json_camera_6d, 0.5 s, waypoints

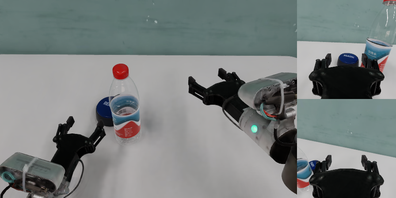R 125 -41 579, -39 -52 76, 92 -26 29, 67. L -143 59 622, 24 -67 70, 96 7 -25, 67. Camera 583, -3 -68 -73
{"right": {"position": [0.125, -0.041, 0.579], "rotation": [-0.045, -0.810, -0.585, 0.920, -0.262, 0.292], "gripper": 0.067}, "left": {"position": [-0.143, 0.059, 0.622], "rotation": [-0.119, -0.735, -0.667, 0.965, 0.074, -0.254], "gripper": 0.067}}

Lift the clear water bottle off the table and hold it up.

{"right": {"position": [0.103, -0.152, 0.470], "rotation": [-0.202, -0.818, -0.538, 0.807, -0.450, 0.381], "gripper": 0.067}, "left": {"position": [-0.073, 0.080, 0.608], "rotation": [-0.022, -0.729, -0.684, 0.948, 0.202, -0.245], "gripper": 0.067}}
